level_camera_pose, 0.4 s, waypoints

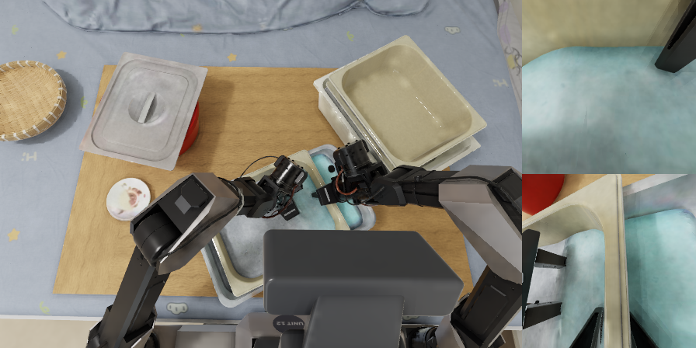R 153 677 148, -44 89 8, 84 38 39, 16. L 82 721 148, 38 90 20, 47 -1 -88, 45. Camera 763, 0 96 29, 100 0 0
R538669287456589508584538539016 L520680287538590520547499412045

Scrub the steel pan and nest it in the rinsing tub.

R538669287456590507584538539000 L494682278536592519548500412028
